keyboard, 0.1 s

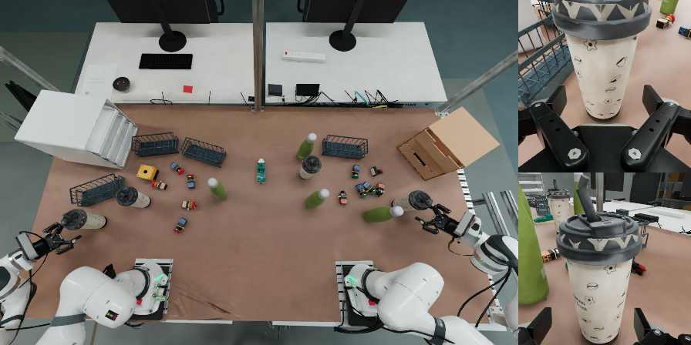R 815 1061 140, -70 37 61, 66 0 75, 88. L -880 1063 51, 69 37 63, 68 0 -74, 87. Camera 1168, 1 95 30, 100 -1 0

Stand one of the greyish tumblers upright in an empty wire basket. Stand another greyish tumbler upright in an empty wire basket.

R> a12 f1 w10 L> d11 f1 w11
